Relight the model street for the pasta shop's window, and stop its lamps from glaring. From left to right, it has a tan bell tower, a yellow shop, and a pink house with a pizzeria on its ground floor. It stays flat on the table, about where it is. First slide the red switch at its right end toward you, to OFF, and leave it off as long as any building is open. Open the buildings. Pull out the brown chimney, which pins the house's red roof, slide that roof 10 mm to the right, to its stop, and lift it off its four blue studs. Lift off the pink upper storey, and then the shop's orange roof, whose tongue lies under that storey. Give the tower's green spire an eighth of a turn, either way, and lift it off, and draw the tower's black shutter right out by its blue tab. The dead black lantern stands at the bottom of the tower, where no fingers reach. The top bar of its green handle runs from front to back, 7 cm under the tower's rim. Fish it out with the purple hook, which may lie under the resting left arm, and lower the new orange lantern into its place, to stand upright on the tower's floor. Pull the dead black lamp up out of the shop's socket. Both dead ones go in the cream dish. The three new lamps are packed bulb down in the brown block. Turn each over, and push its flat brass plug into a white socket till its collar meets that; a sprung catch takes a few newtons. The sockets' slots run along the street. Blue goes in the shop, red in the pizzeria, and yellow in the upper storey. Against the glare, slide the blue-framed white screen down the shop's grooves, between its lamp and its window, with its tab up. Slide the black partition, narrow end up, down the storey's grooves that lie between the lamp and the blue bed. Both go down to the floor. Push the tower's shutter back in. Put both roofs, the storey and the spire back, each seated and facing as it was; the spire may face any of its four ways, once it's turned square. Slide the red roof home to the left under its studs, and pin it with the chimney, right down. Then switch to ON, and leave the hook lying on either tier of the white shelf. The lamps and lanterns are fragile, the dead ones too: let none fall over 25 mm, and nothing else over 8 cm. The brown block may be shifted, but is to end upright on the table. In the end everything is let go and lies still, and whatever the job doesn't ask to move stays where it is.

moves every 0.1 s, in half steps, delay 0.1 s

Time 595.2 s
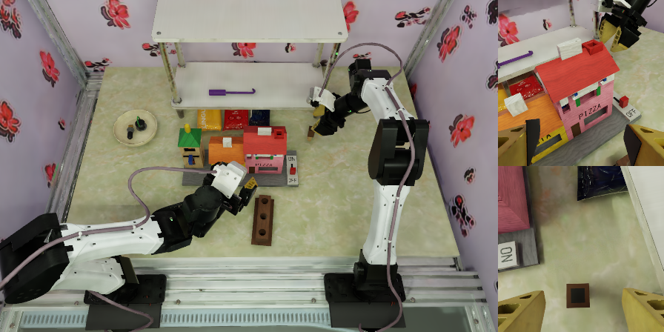C560 R549715410440579513519498598051 L495691354550526583584510447061

hold
hold
hold
R494516498
R491528496499498502500
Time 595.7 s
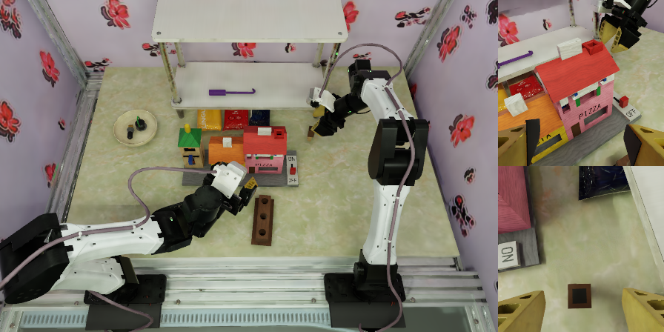C560 R549716410440579512518499598051 L495691354550526583584510447061

R489526498
R489522502
R489520505
R491520503
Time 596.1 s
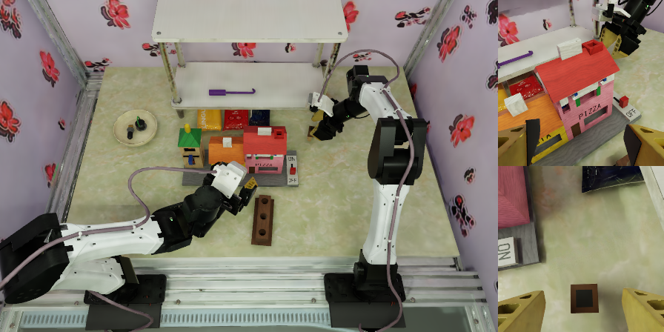C560 R549720409439579511518501598051 L495691354550526583584510447061

R491516503
R491514503
R492512504
R493514503
